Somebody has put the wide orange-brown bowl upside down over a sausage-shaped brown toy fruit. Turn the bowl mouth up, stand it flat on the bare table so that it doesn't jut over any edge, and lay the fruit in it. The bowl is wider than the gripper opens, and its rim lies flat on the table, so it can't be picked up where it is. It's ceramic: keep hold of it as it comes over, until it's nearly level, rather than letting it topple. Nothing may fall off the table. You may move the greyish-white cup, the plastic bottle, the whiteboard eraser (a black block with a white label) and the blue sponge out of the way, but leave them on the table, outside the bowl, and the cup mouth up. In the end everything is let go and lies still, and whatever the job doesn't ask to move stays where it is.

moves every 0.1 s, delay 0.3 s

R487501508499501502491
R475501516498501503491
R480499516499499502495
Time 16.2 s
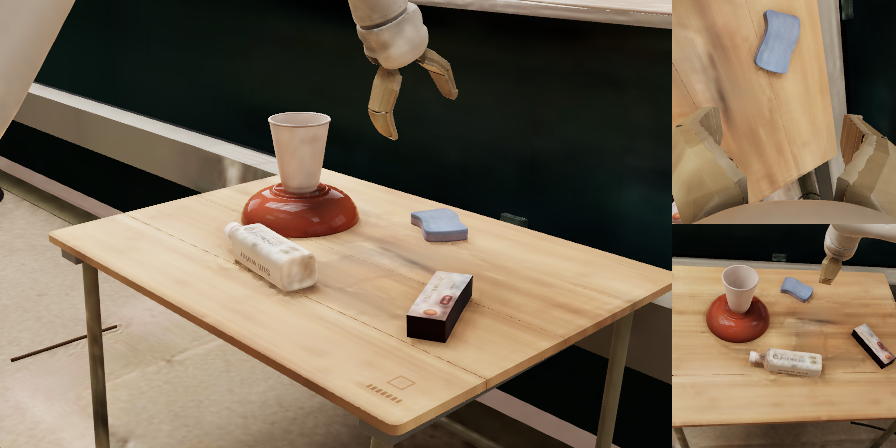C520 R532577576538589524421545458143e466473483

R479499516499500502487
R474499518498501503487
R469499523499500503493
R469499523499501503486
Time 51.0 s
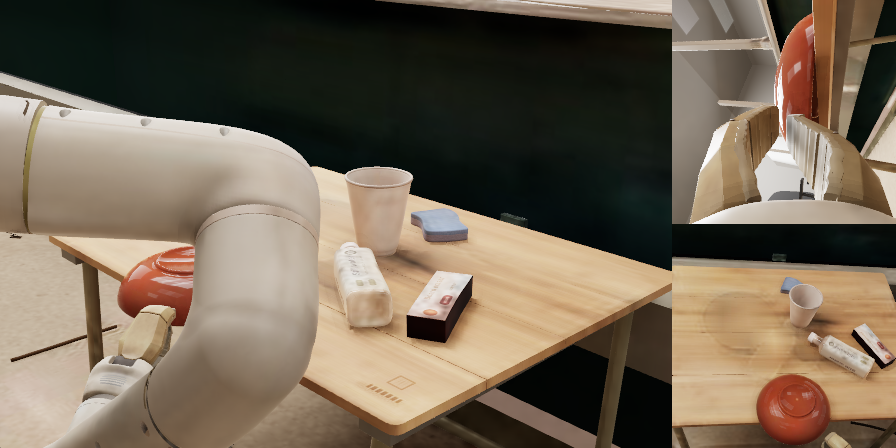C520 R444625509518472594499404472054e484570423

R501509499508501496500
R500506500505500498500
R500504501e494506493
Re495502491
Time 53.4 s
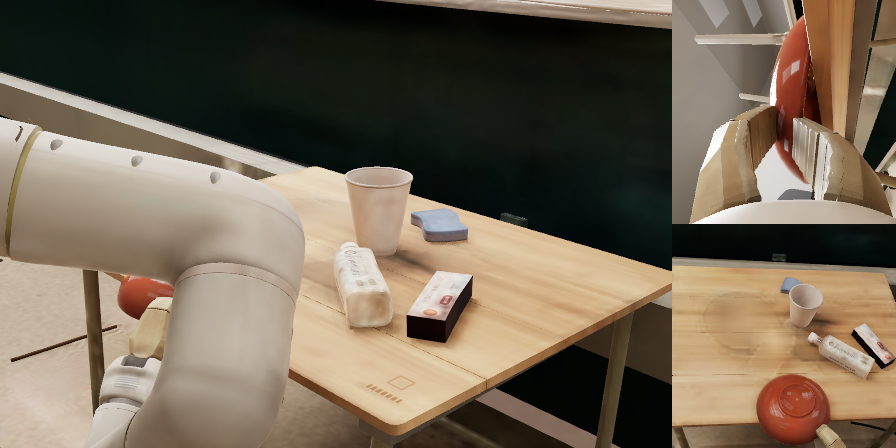C520 R445624518515458590494409459054e480579420

R501500501500500500461
R501500500500500500474
R501500500500500500474
R500500500500500500474
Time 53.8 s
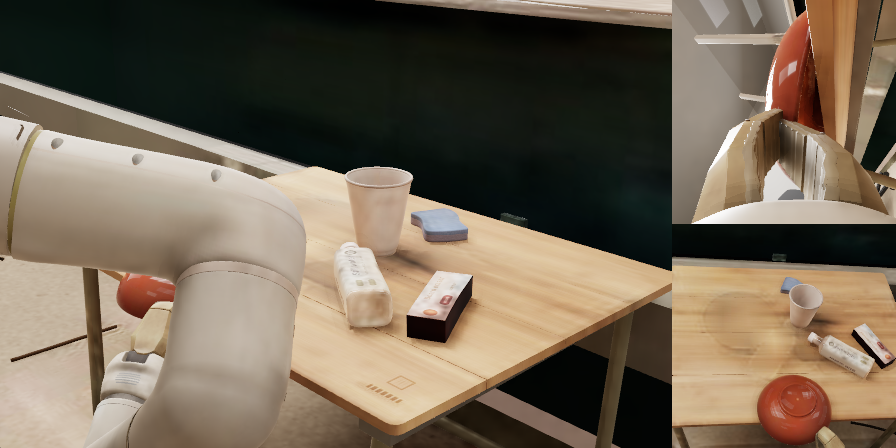C520 R445623518515458589494409459027e480579420

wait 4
R501490501
R501480502
R501468505
R502462506500500499476
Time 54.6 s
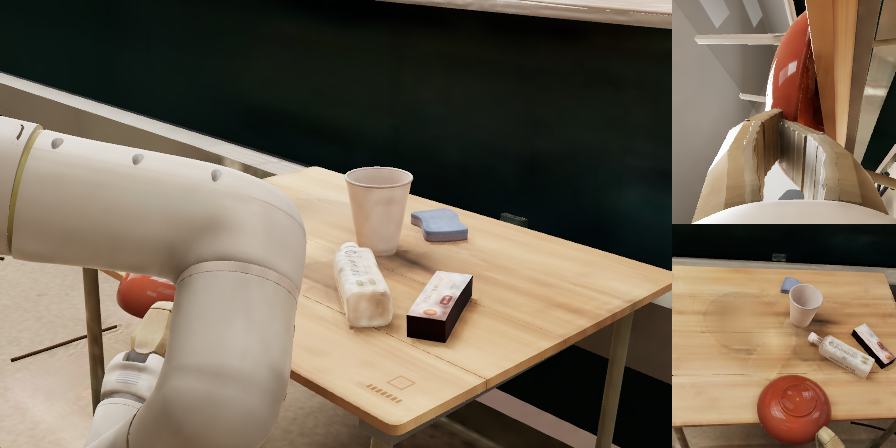C520 R445623519515458590494409459027e480578420

R503456510500500499478
R504454514500500499481
R503452519499499500484
R502451523497499500486
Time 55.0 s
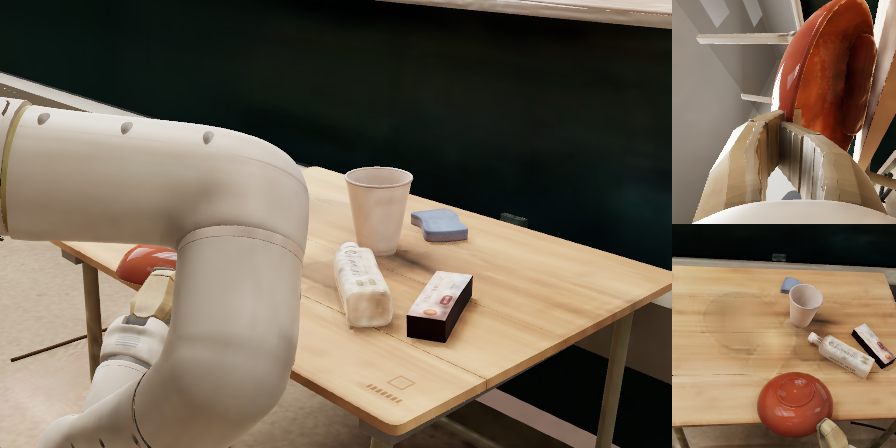C520 R446610521515459590494409459018e481568419

R497448526492498500488
R494447526488496501490
R491451527486494500491
R492456530486494499492
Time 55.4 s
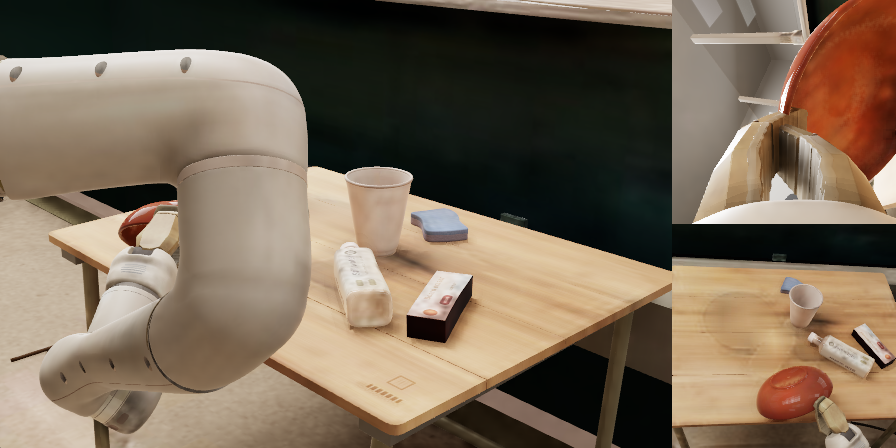C520 R447593531515465592496406465010e482550418

R491466531485494499492
R491474531485495498492
R490479532485494498492
R489481533485494498492
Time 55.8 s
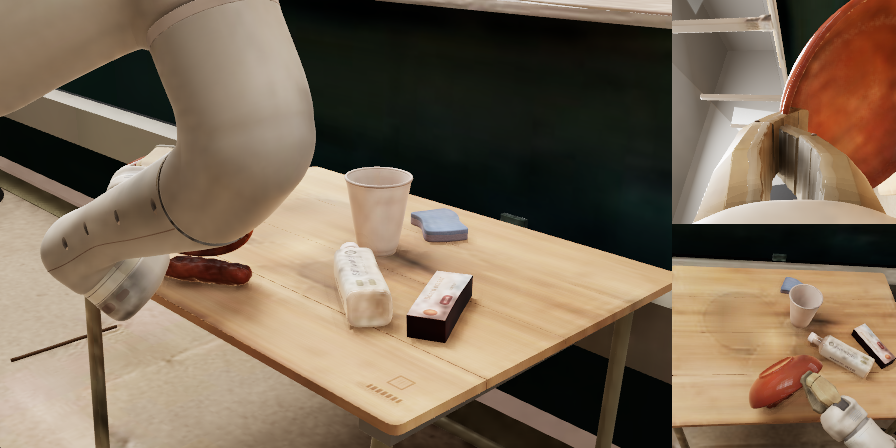C520 R444579543509489599502401489009e477520420

R491483533484494498492
R491485533484494498492
R492487533484494497492
R491489533484494497492
